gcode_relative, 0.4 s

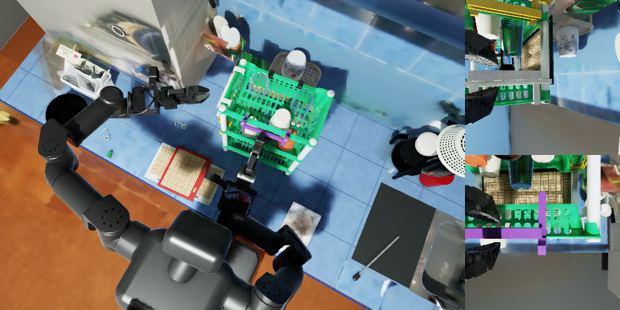R 467 -15 469, 99 11 4, -4 0 100, 31. L 541 237 416, 57 -82 1, -2 0 100, 33. Camera 124 -81 1435, 24 12 -96, 46 -89 0

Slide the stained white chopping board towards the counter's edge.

T1 G91 G1 X-15.5 Y-1.9 Z-1.0 A0.0 B-0.1 C0.0 S31.6
T2 G91 G1 X0.0 Y0.0 Z0.0 A0.0 B0.0 C0.0 S33.0
